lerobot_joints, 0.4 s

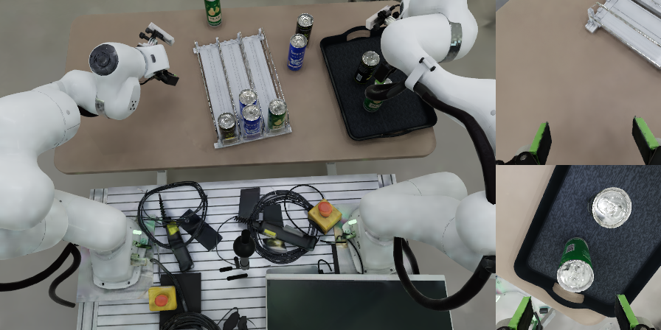R joints 13 -35 -13 -143 -8 109 -31, 369 -423 191, 0 0 -100, 61 -79 0, 83. L joints -20 -17 0 -157 0 171 15, 475 236 100, 46 -17 -87, -54 -83 -12, 83. Camera -203 -13 1120, 33 0 -94, -5 -100 -1
{"right_j1.pos": 13.0, "right_j2.pos": -34.6, "right_j3.pos": -12.8, "right_j4.pos": -143.1, "right_j5.pos": -8.0, "right_j6.pos": 108.5, "right_j7.pos": -30.7, "right_grip.pos": 100, "left_j1.pos": -19.5, "left_j2.pos": -17.0, "left_j3.pos": -0.4, "left_j4.pos": -157.5, "left_j5.pos": 0.4, "left_j6.pos": 171.1, "left_j7.pos": 15.3, "left_grip.pos": 100}

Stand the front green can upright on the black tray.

{"done": true}
